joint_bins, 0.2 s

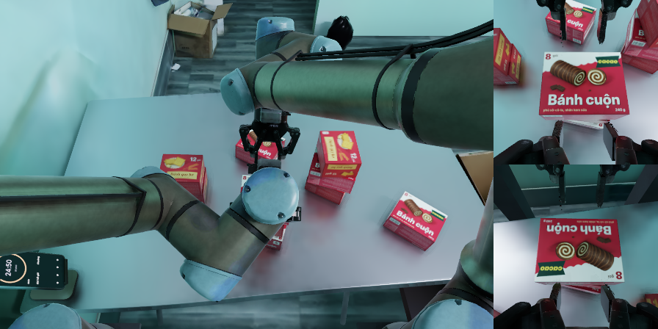R joints -52 -109 -102 -78 106 41, 416 -46 199, -43 4 -90, 8 100 0, 48. L joints -132 -87 -140 -23 105 -214, 275 -34 200, 42 -3 -91, -8 -100 0, 48. Camera -111 8 884, 61 -1 -79, 0 -100 0

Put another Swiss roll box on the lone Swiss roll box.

128 128 127 129 128 128 141 128 127 128 129 128 128 139
